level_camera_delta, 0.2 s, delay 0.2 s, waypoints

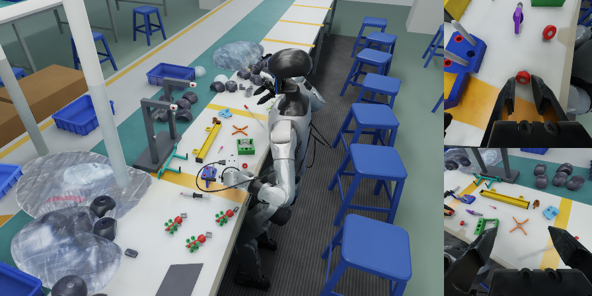R 162 717 1254, -80 60 -10, -8 6 100, 82. L 42 879 878, 6 72 69, 100 -5 -3, 23. Camera 893, 0 63 78, 100 0 0

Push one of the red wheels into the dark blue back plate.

L500490500501501499477
